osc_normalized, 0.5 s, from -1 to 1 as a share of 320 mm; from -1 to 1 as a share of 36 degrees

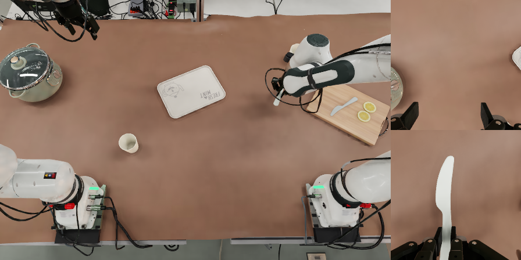R 434 -356 85, 1 2 -100, -44 -90 -2, 17. L 557 469 332, -3 3 -100, -28 -96 -2, 89. Camera -120 34 1040, 37 1 -93, 0 -100 -1

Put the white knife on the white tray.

[0.028, 0.464, -0.033, -0.004, 0.000, 0.557, 0.99, -0.354, -0.166, -0.241, 0.027, 0.065, -0.274, -1.00]
